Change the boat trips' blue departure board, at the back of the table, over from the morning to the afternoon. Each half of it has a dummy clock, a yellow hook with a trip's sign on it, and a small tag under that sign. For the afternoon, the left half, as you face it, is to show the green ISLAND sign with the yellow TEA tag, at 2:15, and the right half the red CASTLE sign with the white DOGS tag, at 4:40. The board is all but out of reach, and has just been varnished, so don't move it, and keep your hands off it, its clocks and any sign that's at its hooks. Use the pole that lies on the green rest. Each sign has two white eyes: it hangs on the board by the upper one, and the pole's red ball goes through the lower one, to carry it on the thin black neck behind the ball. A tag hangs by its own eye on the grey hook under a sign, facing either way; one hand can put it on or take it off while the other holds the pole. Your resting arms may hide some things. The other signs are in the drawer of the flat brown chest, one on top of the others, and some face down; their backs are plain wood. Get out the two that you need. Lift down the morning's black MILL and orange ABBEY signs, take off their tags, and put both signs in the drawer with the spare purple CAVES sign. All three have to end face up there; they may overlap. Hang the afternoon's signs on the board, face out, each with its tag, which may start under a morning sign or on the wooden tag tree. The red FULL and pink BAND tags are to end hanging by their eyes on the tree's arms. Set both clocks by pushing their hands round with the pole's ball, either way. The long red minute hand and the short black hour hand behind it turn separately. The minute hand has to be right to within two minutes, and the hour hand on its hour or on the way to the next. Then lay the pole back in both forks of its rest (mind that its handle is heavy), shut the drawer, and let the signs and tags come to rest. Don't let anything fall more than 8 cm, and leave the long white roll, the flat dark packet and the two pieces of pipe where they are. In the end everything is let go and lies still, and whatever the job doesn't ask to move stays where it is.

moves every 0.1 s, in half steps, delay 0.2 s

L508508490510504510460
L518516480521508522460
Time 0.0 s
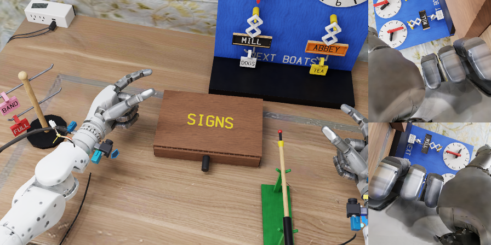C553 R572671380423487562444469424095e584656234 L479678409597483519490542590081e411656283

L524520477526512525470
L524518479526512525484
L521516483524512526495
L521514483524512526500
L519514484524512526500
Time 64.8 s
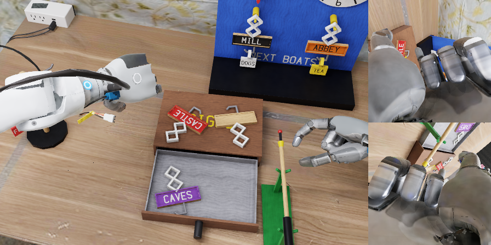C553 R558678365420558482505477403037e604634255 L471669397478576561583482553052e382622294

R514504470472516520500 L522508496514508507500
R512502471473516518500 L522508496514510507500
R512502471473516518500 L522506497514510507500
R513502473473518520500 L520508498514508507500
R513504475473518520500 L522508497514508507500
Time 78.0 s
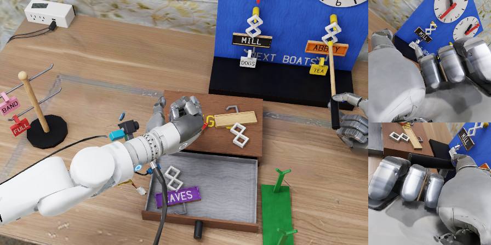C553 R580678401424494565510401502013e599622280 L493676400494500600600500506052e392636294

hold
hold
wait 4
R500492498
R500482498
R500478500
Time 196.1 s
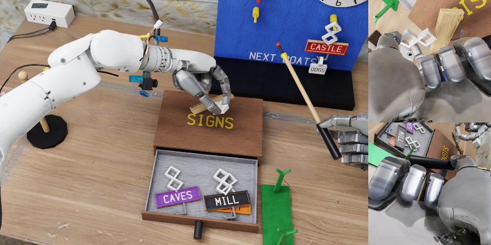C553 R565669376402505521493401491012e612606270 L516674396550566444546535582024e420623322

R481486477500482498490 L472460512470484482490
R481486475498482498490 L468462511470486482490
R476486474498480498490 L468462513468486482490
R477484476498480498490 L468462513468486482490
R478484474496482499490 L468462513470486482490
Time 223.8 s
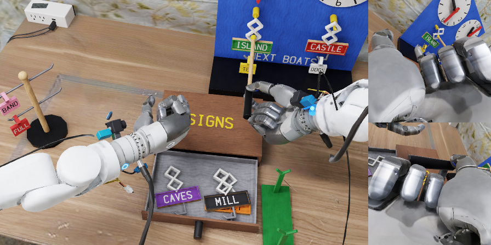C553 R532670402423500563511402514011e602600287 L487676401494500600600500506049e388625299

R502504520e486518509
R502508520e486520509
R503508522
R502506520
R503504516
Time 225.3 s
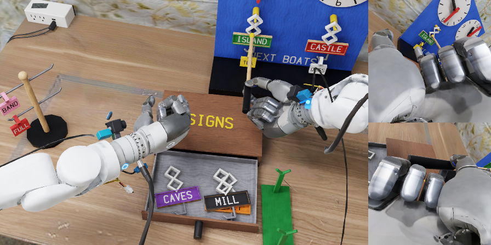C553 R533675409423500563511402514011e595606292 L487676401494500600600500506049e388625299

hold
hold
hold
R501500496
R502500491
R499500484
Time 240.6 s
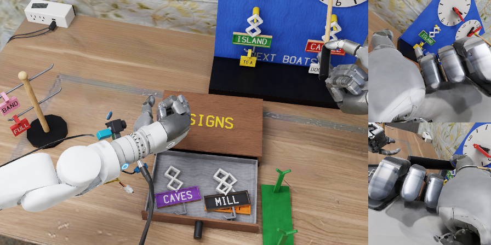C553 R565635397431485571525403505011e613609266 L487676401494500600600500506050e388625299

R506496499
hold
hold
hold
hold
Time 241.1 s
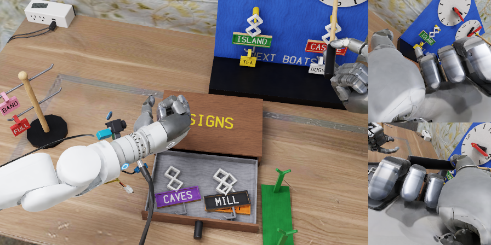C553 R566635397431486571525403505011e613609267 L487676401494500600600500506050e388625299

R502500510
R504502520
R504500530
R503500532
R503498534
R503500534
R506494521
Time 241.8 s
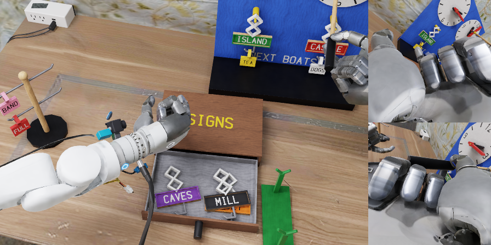C553 R567635403431486571525403505011e611608272 L487676401494500600600500506050e388625299

R508488507
R511486502e508480498
R512488500e507480496
R518492498
R516494499
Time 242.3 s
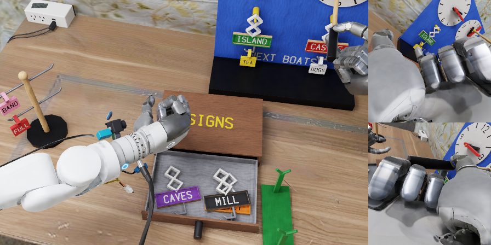C553 R569632405431486571525403505011e609606275 L487676401494500600600500506050e388625299

R518494498
R518494498
R520496498
R520498498
R520500498
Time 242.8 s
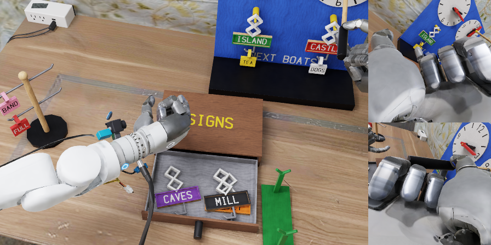C553 R573631405431486571525403505011e610604275 L487676401494500600600500506050e388625299

R520502498
R518504498
R518506498
R518508498
R518510498
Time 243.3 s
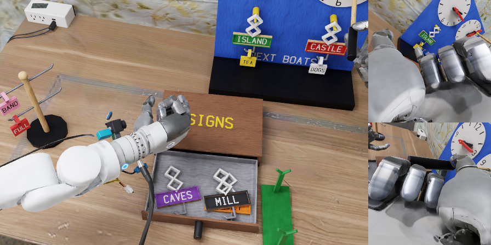C553 R578631404431486571525403505011e610603275 L487676401494500600600500506050e388625299

R516512499e504492497
R514512499e504492499
R516516499
R514518499
R508518498
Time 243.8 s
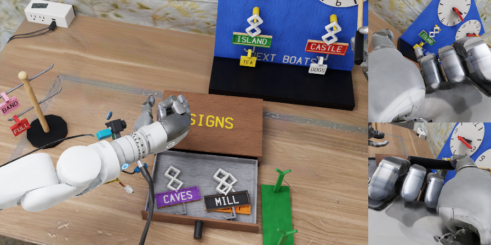C553 R581634404431486571525403505011e610602276 L487676401494500600600500506050e388625299

R504518499
R504522499
R504524499
R500524498
R498524498
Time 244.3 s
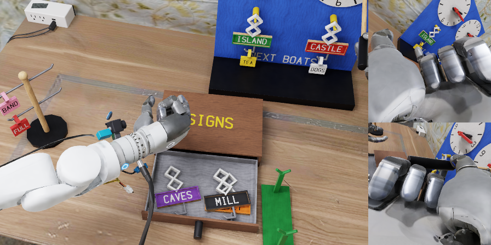C553 R583637404431486571525403504011e610603276 L487676401494500600600500506050e388625299

R496524499
R496522499
R496518499
R494516501
R492518502
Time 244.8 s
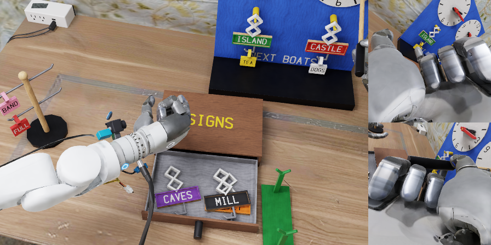C553 R583641404431486571525403504011e609605276 L487676401494500600600500506050e388625299

R494516499
R496512499
R496506499
R498506500
R498506498
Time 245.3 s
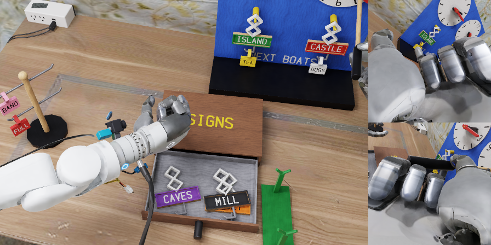C553 R582643404431486571525403504011e609605276 L487676401494500600600500506050e388625299

R498504498
hold
hold
hold
R500498492
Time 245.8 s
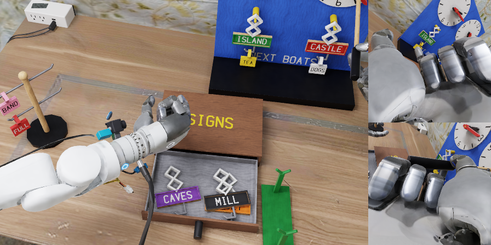C553 R582643404431486571525403505011e610605275 L487676401494500600600500506050e388625299

R501496485
R499496467
R497496458
R497500458
R497500474
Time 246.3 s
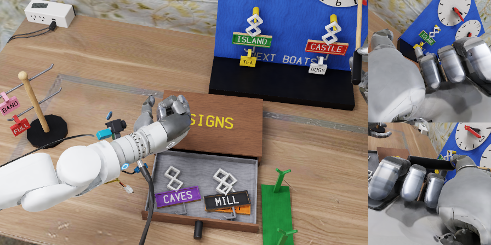C553 R582642398431486571525403505011e612606271 L487676401494500600600500506050e388625299

R508504488
R515506495
R520508496
R516506497
R516506497
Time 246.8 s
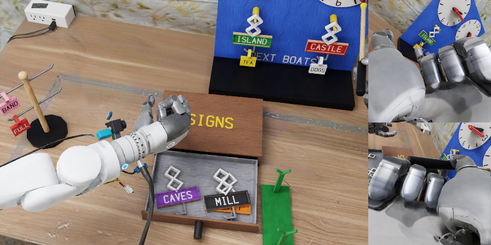C553 R583644394431486571525403505011e614606266 L487676401494500600600500506050e388625299

R516506497
R514508497
R510506498
R504504499
hold
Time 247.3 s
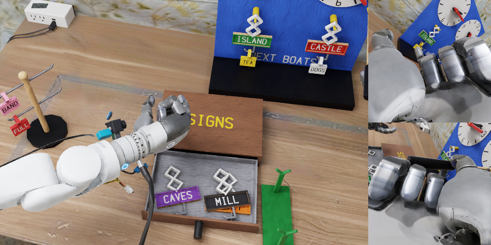C553 R587646394431486571525403505011e614606266 L487676401494500600600500506050e388625299

hold
hold
R500500510
R500500520498500500491
R503494534
R505492542
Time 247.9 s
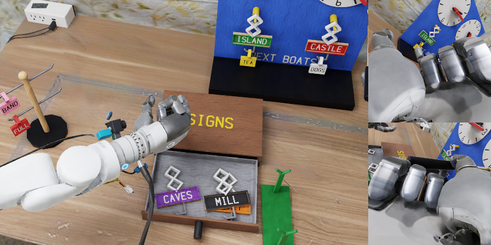C553 R587647396431487571525403506011e613606269 L487676401494500600600500506050e388625299

R498502529
R488512513
R484522503
R480526502
R474522503
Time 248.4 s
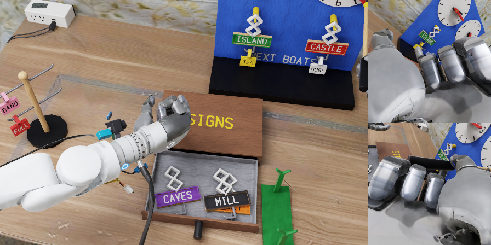C553 R585649401432487572525403505011e610607274 L487676401494500600600500506050e388625299

R472518504
R472516502
R472514502
R470510502
R468506505
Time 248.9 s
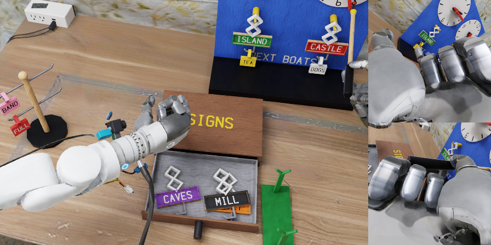C553 R580653401431487572525403506011e609609274 L487676401494500600600500506050e388625299

R468500505
R468498505
R468496505
R468494505
R468488505
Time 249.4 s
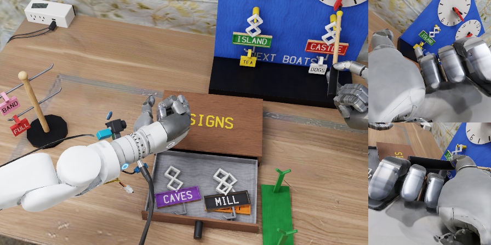C553 R572654403431487572525403506011e609611273 L487676401494500600600500506050e388625299

R468486505
R480488502
R486490501
R490490502
R488488502
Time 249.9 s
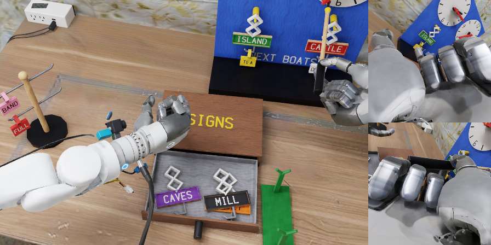C553 R567653403431487571525403506011e609612273 L487676401494500600600500506050e388625299

R488488502
R488486502
R489486504
R491484504
R489482504
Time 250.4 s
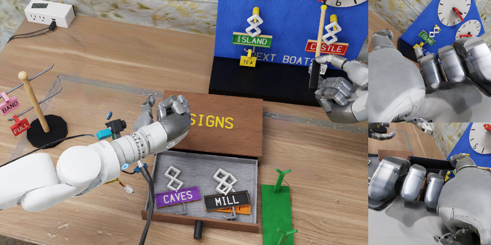C553 R564651403431487572525403506011e609612273 L487676401494500600600500506050e388625299

R493484504
R496490503
R498492502
R500492502
R500494502
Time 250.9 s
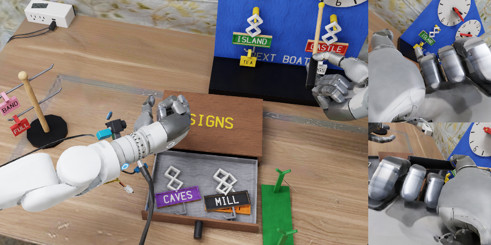C553 R562649404431487571525403506011e609611273 L487676401494500600600500506050e388625299

hold
hold
hold
R500502492 L506506472492502500460
R501504485 L513512444484504499460
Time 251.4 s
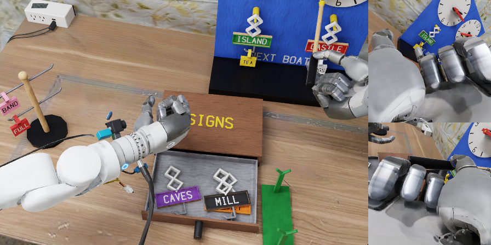C553 R562648404431487571525403506011e609611273 L487676401494501600600500506038e387624298

R503508485 L515512446486504501477
R502508479 L513514444486504501492
R500506469 L515518434482504500500
R498506472 L512516442486504501500
R495518458500498498491 L512514449488504500500
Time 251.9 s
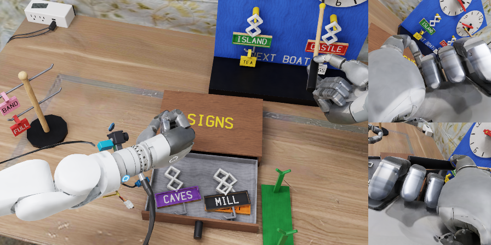C553 R562649399431486571525403505011e611611268 L491679387497515599600501503000e384622296

R492530442500494498491 L511516447484504501500
R492540432498494498491 L514518442484504501500
R490540431498494498491 L513518444486504501500
R490540431498494498491 L512522442484504501500
R492540432497494496491 L512522442484504501500
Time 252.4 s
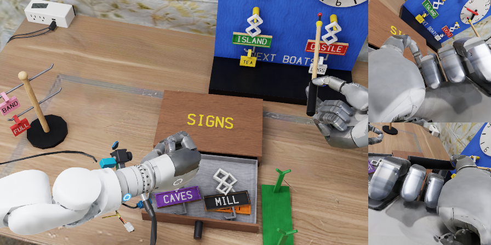C553 R560654386428487568524403506011e615611259 L494683375500526597600501500000e382620295

R492540432499494496491e510504451 L513522444485504499500
R490538431500494498491e508502451 L513526444486504501500
R490538431498494498491 L511530445486504501500
R490538431498494498491 L513528446486504501500
R490538431498494498491 L513530444484504501500
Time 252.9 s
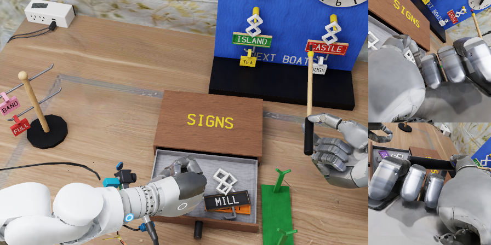C553 R557663369424488564522403508011e618609246 L497689360503539592600502496000e381621293

R490540431497494496491 L513530446485504499500e501518487
R490540431497494496491 L515532446485504499500e503522487
R489540429498492498491 L515534446484504501500
R489540429498492498491e501486465 L516532448486504501500
R490548435498494498491 L517532445485504499500
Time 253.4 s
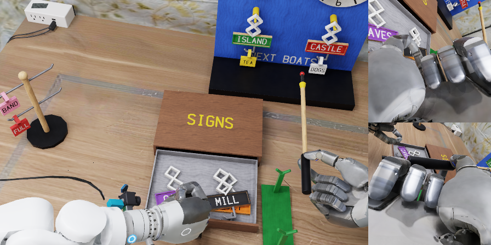C553 R554670352420489559519402509011e620605237 L500697348505550586600502493000e382624291

R489548445 L516538441484504499500
R488544453498498498491 L515532446486504501500
R492526471 L510520467492502500500
R495524485 L507516474494502499500
R494526493 L507516474494502499500
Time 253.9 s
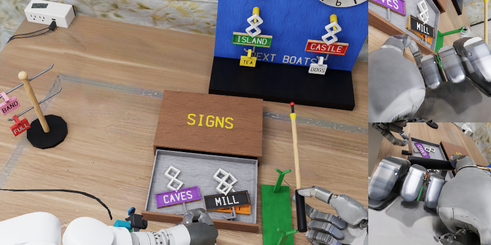C553 R551678342418491557518402510011e619606231 L502703338507558581600501490000e383626291

R492528491 L507516474494502499500
R494524491 L508514478494502499500
R496520493e492530489 L506512480
R497518495e491534488 L505512483496500501500
R497516495 L505512483494500501500
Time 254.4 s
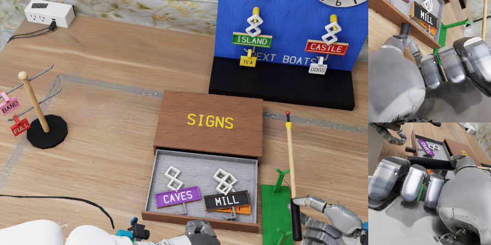C553 R550683341418491557518402510011e619609230 L503706333509561578599500489000e383628290

R499516494 L505510485
R497516495 L503510487496502501500
R497512496e492524491 L502508491
R499508496e494520491 L503504495
hold
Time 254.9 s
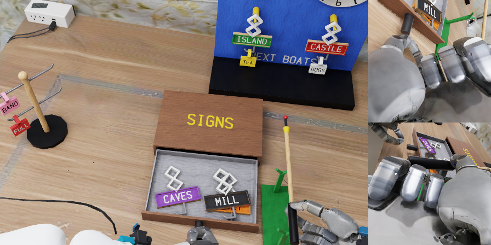C553 R549686341418491557518402510011e617614229 L504708330509564576599501488000e384629290

R502502498
R499504496
R499504496
hold
hold
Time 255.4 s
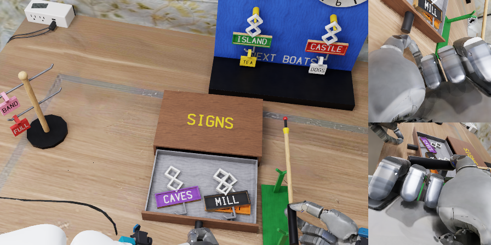C553 R550686340418491557518402510011e616616228 L504708330509564576599501488000e384629290

hold
R497510496
R497518495
R497516495
R497514495e487532488
R497514495e485538485
R497514495
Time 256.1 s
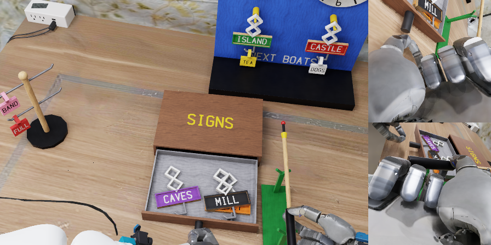C553 R549690339418491557518402510011e616619227 L504708330509564576599500488000e384629290

R500508500
R500508498
R499510496e488526492
R497512496e486530491
R500504498
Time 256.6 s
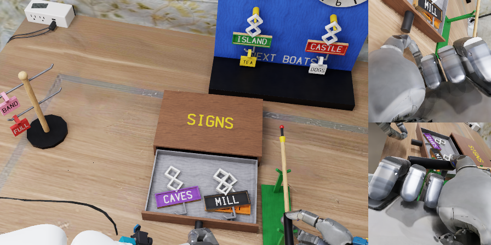C553 R548693338418491557518402510011e613623225 L504708330509564576599500488000e384629290

hold
hold
hold
hold
R500502500498498500525
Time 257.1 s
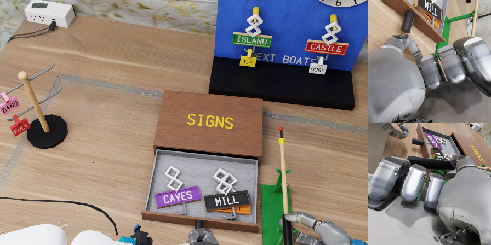C553 R548693338418491557518402510011e612625223 L504708330509564576599500488000e384629290

R500502500498498500525
R500500502500500500516
hold
hold
hold
hold
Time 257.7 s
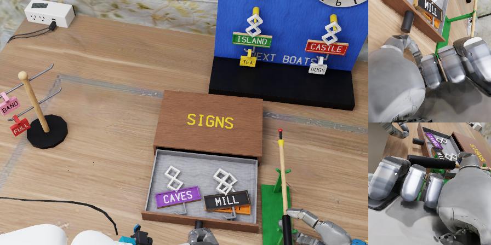C553 R548693338418491556519402511031e613625224 L504709330509564576599500488000e385630290

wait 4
R512500500 L500514510
R525502501 L502528520
R535504501 L503520532
R535504501 L506504538
R531498500e496506493 L508496558
R528496498e494510489 L510494576
R520496500 L506492566
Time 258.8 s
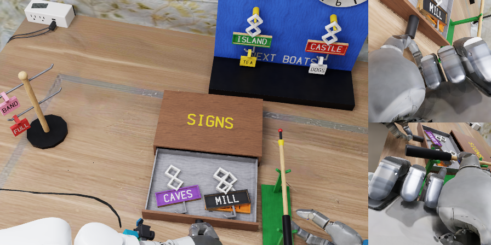C553 R555693338418491556518402511031e613624224 L505713338509565575599501488000e387631293

R520494500 L506492566
R520490498 L509494572
R518492498 L507492564
R516490497e496506491 L505492564
R517486494e495506487 L507494572
